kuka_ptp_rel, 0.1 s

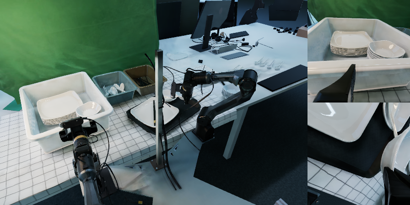R joints 35 51 -29 -35 65 -6, 181 -311 126, 44 -32 -84, 68 -49 54, 3. L joints -5 0 0 0 15 -3, 183 289 159, 98 -7 -19, -6 -100 4, 100. Camera -569 300 772, 72 -38 -59, -47 -88 0

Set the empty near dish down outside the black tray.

R: PTP_REL {A1 -8.15, A2 0.12, A3 1.20, A4 -0.39, A5 -2.58, A6 -0.82}
R: GRIP(0.0)
